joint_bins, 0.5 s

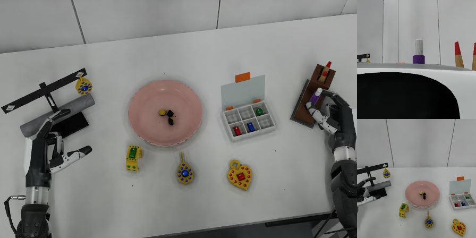R joints -5 -32 5 13 38 -3 -11, 510 -364 98, 60 64 47, 74 -68 -2, 28, tips -60 127 173, -54 179 166, -41 122 106, -58 127 97, -85 124 93. L joints -2 21 4 -5 -15 2 -9, 463 231 176, 36 -93 11, 90 37 21, 88, tips -4 97 189, -5 207 179, 5 124 115, 23 129 113, 45 130 116. Camera -3 63 1093, 45 -7 -89, -14 -99 0

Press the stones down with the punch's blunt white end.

128 128 128 128 127 129 127 35 129 133 127 129 123 127 128 128 128 128 128 128 128 128 128 128 128 128 128 128 128 128 240 128 128 128 128 128 128 128 128 128 128 128 128 128 128 128
